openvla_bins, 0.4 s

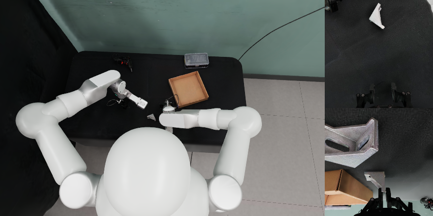R 23 -29 1195, -5 -27 96, -100 8 -3, 6. L -194 -27 1135, 12 34 93, -46 85 -25, 33. Camera 1153, -1 -35 -94

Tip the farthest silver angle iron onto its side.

128 123 114 128 128 128 0 128 128 128 128 128 128 123
